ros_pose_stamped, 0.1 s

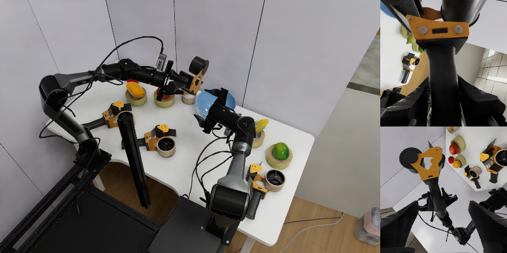R 239 -94 367, 40 86 -31, -68 6 -73, 94. L 285 17 366, 39 -87 -31, 42 -13 90, 44. Camera -435 -399 1144, 56 30 -77, 48 -88 1
right_pose: {position: {x: 0.2395, y: -0.0939, z: 0.3667}, orientation: {x: -0.682, y: 0.436, z: 0.077, w: 0.583}}
right_gripper: {position: 0.0938}
left_pose: {position: {x: 0.2847, y: 0.0175, z: 0.3663}, orientation: {x: 0.751, y: 0.302, z: 0.026, w: 0.587}}
left_gripper: {position: 0.0438}

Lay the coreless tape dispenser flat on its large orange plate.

right_pose: {position: {x: 0.2384, y: -0.1071, z: 0.3584}, orientation: {x: -0.704, y: 0.419, z: 0.046, w: 0.572}}
right_gripper: {position: 0.0940}
left_pose: {position: {x: 0.3065, y: 0.0347, z: 0.3463}, orientation: {x: 0.772, y: 0.293, z: 0.064, w: 0.560}}
left_gripper: {position: 0.0262}
